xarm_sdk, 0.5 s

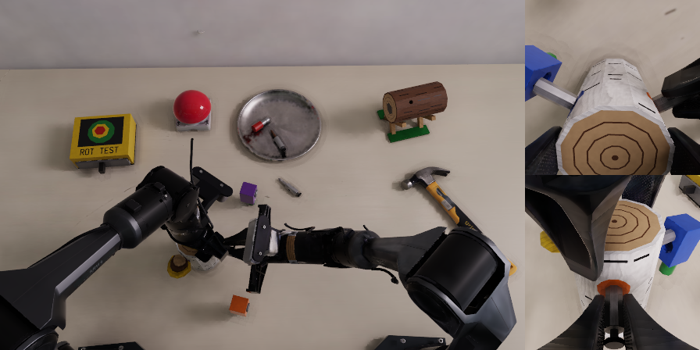R 219 70 91, 14 89 -44, 99 -14 2, 11. L 229 128 115, 0 -1 -100, -63 -78 1, 70. Camera 1 1 876, 43 0 -90, -2 -100 0
right.set_servo_cartesian([219.1, 70.2, 91.1, 176.8, -64.2, 84.7])
right.set_gripper_position(98)
left.set_servo_cartesian([228.8, 127.6, 115.5, 179.5, -0.2, -39.1])
left.set_gripper_position(597)

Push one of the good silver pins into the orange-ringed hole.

right.set_servo_cartesian([220.0, 77.6, 91.0, 178.0, -64.6, 83.5])
right.set_gripper_position(0)
left.set_servo_cartesian([229.3, 128.6, 113.4, 179.5, 0.4, -39.4])
left.set_gripper_position(423)
